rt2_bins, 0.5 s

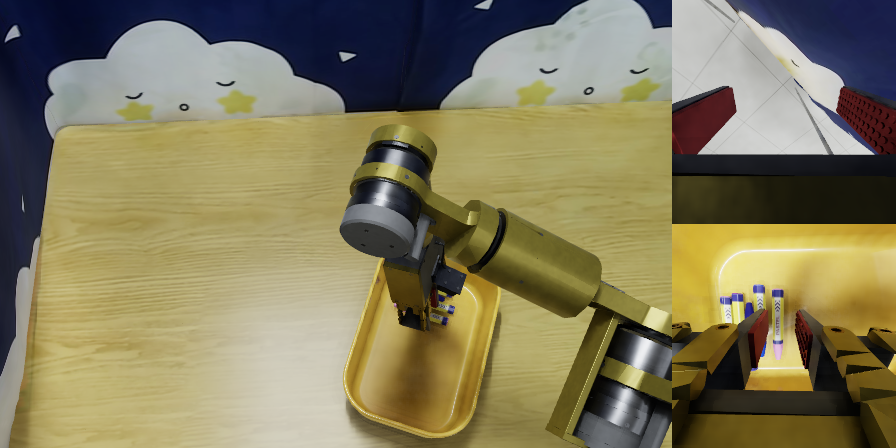R 384 -107 34, -7 -16 -98, -92 40 0, 25. L 362 437 288, -5 -1 -100, -68 -73 5, 83. Camera 43 26 934, 47 -2 -88, -5 -100 0

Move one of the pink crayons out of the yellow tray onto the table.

0 130 127 128 129 127 131 194 128 128 128 128 128 128 0
